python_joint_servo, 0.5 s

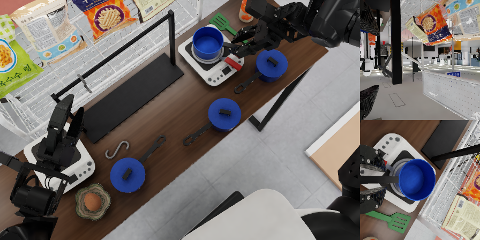R joints -35 -86 54 -99 -63 32 23, 478 -439 99, 50 30 -81, 56 -83 3, 29. L joints -24 33 -26 -86 130 39 5, 571 20 263, 53 -85 2, -3 0 100, 89. Camera 174 47 1040, 24 -21 -95, -66 -75 0
right.servo_j([-0.604, -1.504, 0.948, -1.731, -1.098, 0.563, 0.407])
right.gripper.move(0.029)
left.servo_j([-0.427, 0.573, -0.451, -1.503, 2.266, 0.689, 0.082])
left.gripper.move(0.089)

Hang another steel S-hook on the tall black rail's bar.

right.servo_j([-0.634, -1.651, 0.905, -1.833, -1.021, 0.599, 0.555])
right.gripper.move(0.034)
